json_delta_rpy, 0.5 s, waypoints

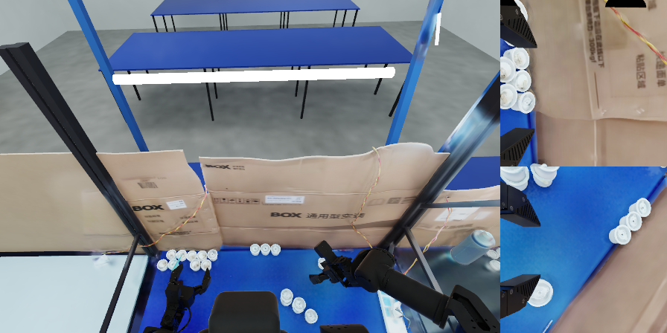R 343 -301 97, 31 26 -92, 65 -76 0, 71. L 374 227 123, 95 -16 -26, -16 -99 -1, 108. Camera -55 -34 1188, 69 1 -72, -1 -100 -3

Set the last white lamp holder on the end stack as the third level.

{"right": {"position": {"x": 66.1, "y": -52.8, "z": -31.8}, "rotation": {"roll": 1.0, "pitch": -1.4, "yaw": -0.5}, "grip": 0.67}}
